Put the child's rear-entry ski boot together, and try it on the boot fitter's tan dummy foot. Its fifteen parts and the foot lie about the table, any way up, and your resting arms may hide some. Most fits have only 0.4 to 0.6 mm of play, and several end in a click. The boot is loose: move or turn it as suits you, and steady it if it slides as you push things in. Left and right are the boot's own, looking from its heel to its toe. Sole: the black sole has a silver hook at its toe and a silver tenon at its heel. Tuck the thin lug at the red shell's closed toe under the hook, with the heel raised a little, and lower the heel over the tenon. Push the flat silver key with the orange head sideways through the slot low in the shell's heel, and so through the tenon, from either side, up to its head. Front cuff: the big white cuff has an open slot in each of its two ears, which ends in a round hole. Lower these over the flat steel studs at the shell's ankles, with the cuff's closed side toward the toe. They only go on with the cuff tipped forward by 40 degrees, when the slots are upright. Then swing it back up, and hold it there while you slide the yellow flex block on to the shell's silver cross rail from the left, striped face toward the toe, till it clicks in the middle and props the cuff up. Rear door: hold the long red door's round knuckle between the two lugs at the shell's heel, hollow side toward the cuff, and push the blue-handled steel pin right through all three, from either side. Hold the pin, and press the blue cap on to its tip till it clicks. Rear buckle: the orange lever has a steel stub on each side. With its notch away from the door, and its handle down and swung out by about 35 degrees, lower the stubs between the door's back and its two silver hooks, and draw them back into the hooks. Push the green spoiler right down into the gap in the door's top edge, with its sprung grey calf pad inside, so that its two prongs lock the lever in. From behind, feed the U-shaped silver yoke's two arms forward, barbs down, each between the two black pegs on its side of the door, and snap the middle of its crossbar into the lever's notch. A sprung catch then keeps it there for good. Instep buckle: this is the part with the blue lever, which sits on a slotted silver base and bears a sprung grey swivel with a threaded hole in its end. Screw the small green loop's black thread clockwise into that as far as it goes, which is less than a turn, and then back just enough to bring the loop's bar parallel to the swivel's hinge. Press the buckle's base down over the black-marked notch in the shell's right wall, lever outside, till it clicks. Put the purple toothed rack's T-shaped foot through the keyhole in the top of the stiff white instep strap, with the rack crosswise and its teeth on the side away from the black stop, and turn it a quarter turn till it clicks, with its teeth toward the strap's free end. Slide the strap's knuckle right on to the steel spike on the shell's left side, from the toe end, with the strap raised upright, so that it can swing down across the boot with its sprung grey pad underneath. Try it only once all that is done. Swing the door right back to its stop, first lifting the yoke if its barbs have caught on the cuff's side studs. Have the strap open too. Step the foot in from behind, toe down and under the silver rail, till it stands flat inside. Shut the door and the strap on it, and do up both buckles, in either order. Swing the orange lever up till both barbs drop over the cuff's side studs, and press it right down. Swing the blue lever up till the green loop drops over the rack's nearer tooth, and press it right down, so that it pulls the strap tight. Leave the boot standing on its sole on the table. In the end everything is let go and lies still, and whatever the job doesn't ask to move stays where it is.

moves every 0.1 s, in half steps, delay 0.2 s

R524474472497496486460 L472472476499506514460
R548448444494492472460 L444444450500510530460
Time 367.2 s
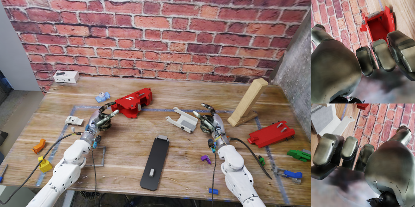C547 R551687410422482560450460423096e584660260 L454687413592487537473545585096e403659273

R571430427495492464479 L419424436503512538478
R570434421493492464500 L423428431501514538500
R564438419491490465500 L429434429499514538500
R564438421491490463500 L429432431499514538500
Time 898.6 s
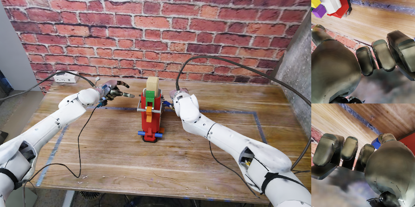C547 R525697426495598517487517402018e574629308 L467685438575566507467528590093e404627312

R500514496501500508500
R500510494
R500508496
R500508496
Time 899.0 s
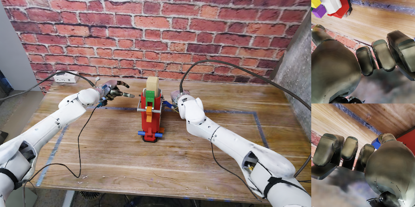C547 R525698426490598519487518402018e575631306 L467685438575566507467528590093e404627312

R500508496
R500508496
R500508496
R500508496
R500506496
R500506496
R500506496
R500506496
R500506496
R496516498498500504505
R492526501499500510500
R490526501501500516500
R490522499501500520500
R492518499502500524500
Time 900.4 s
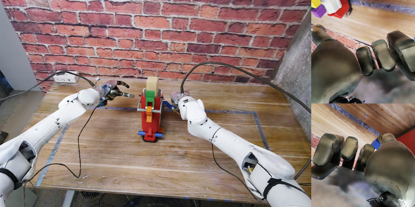C547 R524701427482597519485517403018e576633305 L467685438575566507467528590093e404627312

R492514499502500524500
R492512497502500524500
R492512499502500524500
R492512499504500524500
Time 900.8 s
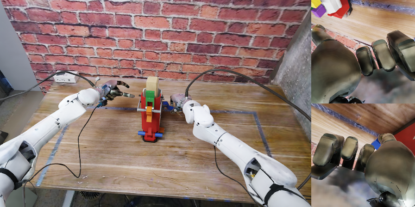C547 R522703427469593521483516403018e577636302 L467685438575566507467528590093e404627312

R492510499504500524500
R492510499502500524500
R490510499502500524500
R490508501502500524500
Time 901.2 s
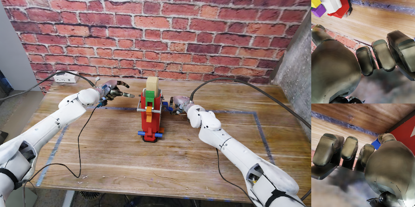C547 R521705427451584523480515403018e577639299 L467685438575566507467528590093e404627312

R490508501502500524500
R490508503504500524500
R488508503504500524500
R488506503502500522500
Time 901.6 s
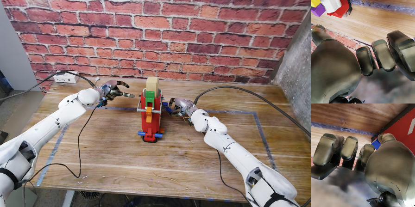C547 R519706427438574524478513403018e575641298 L467685438575566507467528590093e404627312

R488506503502500522500
R486506503504500522500
R484506503503500520500
R486502503501500510500
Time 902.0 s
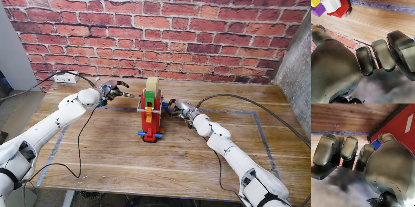C547 R517707427427563526476512404018e571642299 L467685438575566507467528590093e404627312

R486500503
R488500501
R490500501
R490500501
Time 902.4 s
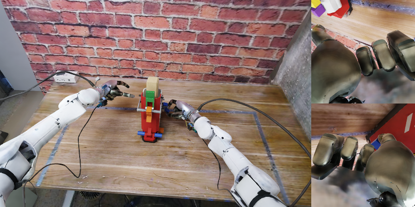C547 R517708427425561526475511404018e567642301 L467685438575566507467528590093e404627312

R490500501
R490500501
R490500501
R490500501
R490500501
R490500501
R490500501
R490500501
R490500501
R494500500
R500500502
R500498502500500500524
R502498500500500500524
R500498500500500500513
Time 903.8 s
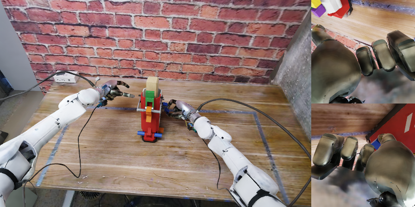C547 R517708427425560526476511404029e567642301 L467685438575566507467528590093e404627312

R502492506
R501488508
R501488508
R499486508
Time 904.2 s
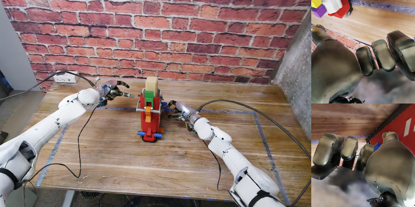C547 R517709426425561525476510403035e567642301 L467685438575566507467528590093e404627312

R501486508
R501488508
R503490508
R501488508
R499486510
